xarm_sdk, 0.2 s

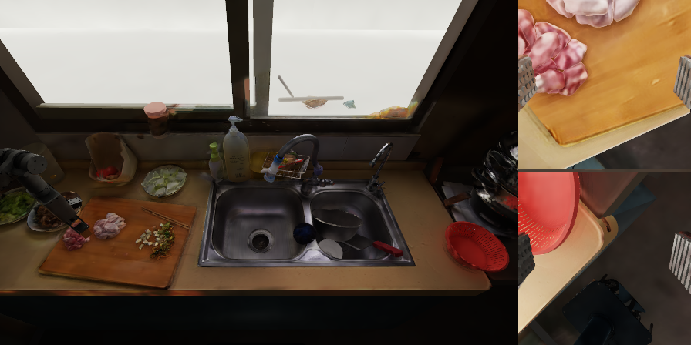R 319 -826 299, 31 27 -91, -68 -61 -41, 81. L 479 585 281, 0 0 -100, -52 -86 0, 81. Base. Camera 61 -3 1009, 68 0 -73, 0 -100 1
right.set_servo_cartesian([319.4, -826.4, 299.4, -155.7, -0.1, -48.0])
right.set_gripper_position(850)
left.set_servo_cartesian([479.5, 585.1, 280.8, -180.0, 0.3, -31.2])
left.set_gripper_position(850)
base.move(0.0, 0.0, 0.0)

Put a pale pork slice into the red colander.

left.set_servo_cartesian([479.4, 585.3, 280.7, -180.0, 0.4, -31.2])
base.move(9.4, 0.0, 0.0)
